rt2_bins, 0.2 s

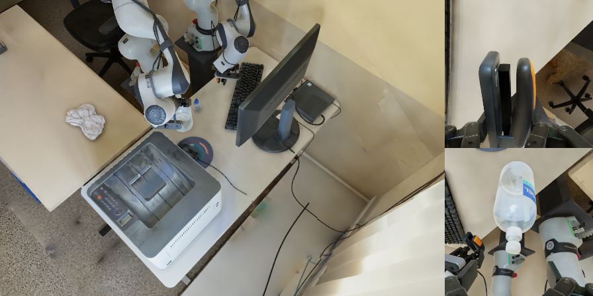R 308 -326 287, -44 54 -72, -77 -64 0, 88. L 240 46 98, -43 10 -90, -68 -69 25, 51. Camera 1007 -816 1449, -30 35 -89, 75 67 0

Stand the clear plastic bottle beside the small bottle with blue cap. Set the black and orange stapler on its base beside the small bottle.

0 128 128 128 128 128 128 0 128 120 128 113 152 98 222
